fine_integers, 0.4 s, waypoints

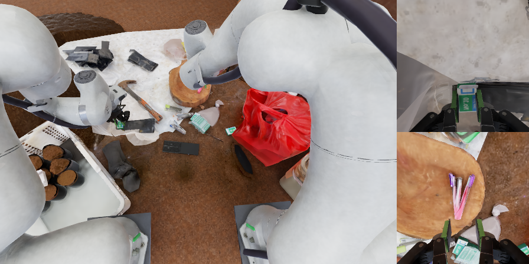R 631 -77 121, 10 -12 -99, -22 -97 9, 41. L 496 322 24, 0 0 -100, 0 -100 0, 28. Camera 69 15 883, 38 -7 -92, -8 -100 5
63065,-7737,12145,30136,-3259,1709,4078,49624,32216,2403,31414,22,-34,2783

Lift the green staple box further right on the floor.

56911,-9869,13900,29105,4066,-530,4552,49656,32071,7524,31366,-147,-59,37
